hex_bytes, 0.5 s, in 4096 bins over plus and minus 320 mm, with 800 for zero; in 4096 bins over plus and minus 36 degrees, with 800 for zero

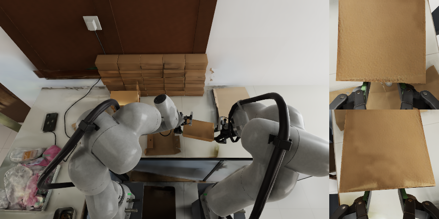R 294 1016 461, -62 77 15, 21 -2 98, 52. L 94 998 502, 38 93 -2, -16 5 -99, 51. Camera 1099, -1 84 55, 100 2 0

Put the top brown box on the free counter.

6DD7EF88A7FC7FE80C6ED7FC81B9417FB7FA7FE712
